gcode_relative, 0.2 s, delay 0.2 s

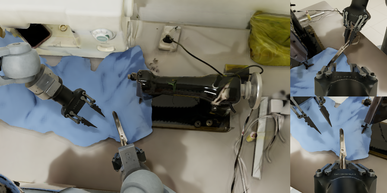R 259 -91 75, 50 22 -84, 39 -92 -1, 15. L 325 -8 108, -24 -64 -73, -86 49 -14, 38. Camera 45 -173 1190, 32 3 -95, 9 -100 0

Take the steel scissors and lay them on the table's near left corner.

T1 G91 G1 X0.9 Y9.9 Z2.6 A0.0 B0.0 C8.0 S0.0
T2 G91 G1 X-8.1 Y-3.8 Z-3.1 A0.3 B2.6 C-3.9 S37.8
